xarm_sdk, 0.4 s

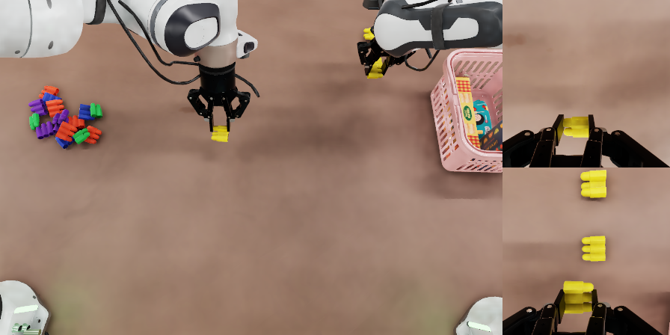R 619 -302 68, 0 0 -100, 3 -100 0, 36. L 432 86 89, -36 0 -93, -4 -100 2, 36. Camera -2 0 892, 38 1 -93, 3 -100 0
right.set_servo_cartesian([619.4, -302.4, 67.9, -179.8, 0.2, 2.0])
right.set_gripper_position(338)
left.set_servo_cartesian([432.5, 86.1, 88.9, 178.8, 21.3, -2.9])
left.set_gripper_position(336)

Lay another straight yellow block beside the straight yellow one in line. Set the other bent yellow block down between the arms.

right.set_servo_cartesian([631.2, -327.1, 41.6, -179.9, 0.2, 2.0])
right.set_gripper_position(0)
left.set_servo_cartesian([448.5, 50.0, 53.9, 179.9, 22.7, 1.7])
left.set_gripper_position(0)
